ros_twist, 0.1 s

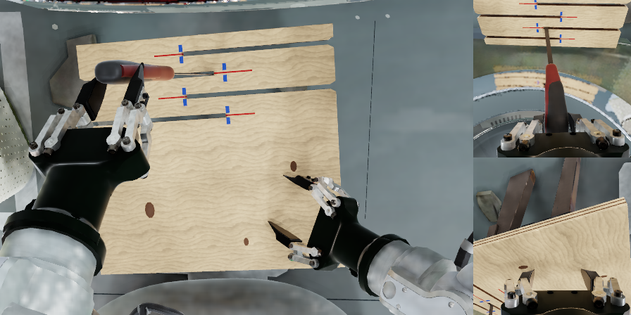R 371 -121 222, 23 63 -74, -94 34 -1, 65. L 540 5 456, 65 -6 -76, -3 99 -11, 31. Camera 529 -159 954, -13 13 -98, -4 -99 -12

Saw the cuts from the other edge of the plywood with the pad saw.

right_twist: {linear: {x: 0.000, y: 0.000, z: 0.000}, angular: {x: 0.00, y: 0.00, z: 0.00}}
right_gripper: {position: 0.064}
left_twist: {linear: {x: 0.024, y: -0.020, z: -0.032}, angular: {x: -0.03, y: -0.09, z: 0.00}}
left_gripper: {position: 0.000}
